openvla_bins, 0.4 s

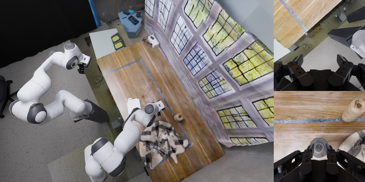R 186 162 1309, 31 11 94, 45 86 -25, 31. L -455 -200 1280, -1 32 95, -24 92 -31, 85. Camera 1478, 0 -28 -96

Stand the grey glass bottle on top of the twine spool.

128 126 120 128 128 128 74 128 128 128 128 128 128 255
